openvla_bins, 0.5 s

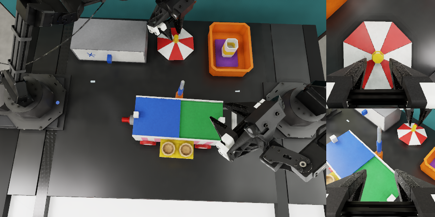R 142 11 556, -57 -48 67, 74 -65 15, 47. L 41 -270 822, 35 56 75, -70 69 -20, 35. Camera 791, 1 -26 -97

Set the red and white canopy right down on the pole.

128 128 128 128 128 128 198 132 132 133 128 128 128 154
